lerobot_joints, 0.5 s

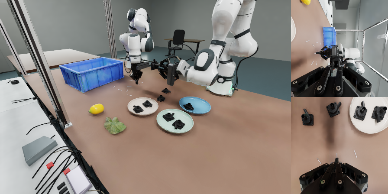R joints 78 42 -32 -96 29 130 -57, 424 5 76, 0 3 -100, 100 3 0, 2. L joints -11 14 4 -142 -97 92 64, 429 205 248, 1 -100 0, 1 0 100, 18. Camera 1082 696 479, -64 -59 -49, -67 74 0
{"right_j1.pos": 78.1, "right_j2.pos": 41.6, "right_j3.pos": -31.8, "right_j4.pos": -96.3, "right_j5.pos": 29.5, "right_j6.pos": 130.1, "right_j7.pos": -57.5, "right_grip.pos": 2, "left_j1.pos": -11.1, "left_j2.pos": 13.7, "left_j3.pos": 4.0, "left_j4.pos": -141.7, "left_j5.pos": -96.6, "left_j6.pos": 92.4, "left_j7.pos": 63.6, "left_grip.pos": 20}

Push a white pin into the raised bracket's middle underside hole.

{"right_j1.pos": 84.5, "right_j2.pos": 29.6, "right_j3.pos": -42.0, "right_j4.pos": -103.2, "right_j5.pos": 24.1, "right_j6.pos": 123.0, "right_j7.pos": -40.3, "right_grip.pos": 1, "left_j1.pos": -13.4, "left_j2.pos": 14.6, "left_j3.pos": 1.1, "left_j4.pos": -140.4, "left_j5.pos": -100.7, "left_j6.pos": 95.2, "left_j7.pos": 63.6, "left_grip.pos": 0}
